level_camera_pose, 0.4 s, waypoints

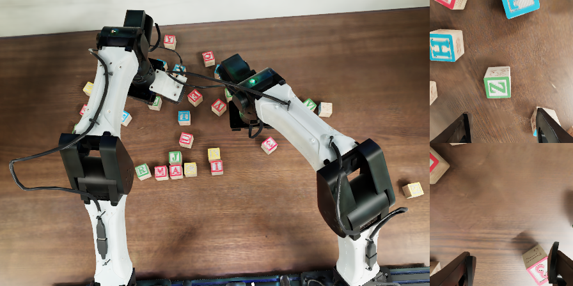R 64 815 350, 5 98 19, 100 -6 4, 58. L -191 802 424, 1 100 9, -27 9 -96, 48. Camera 902, -3 94 34, 100 4 0
R516704338505598519600494504058 L452700356501600509473509404048

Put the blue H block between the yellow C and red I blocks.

R528701349501600503600499508059 L464704367507598518468519407047
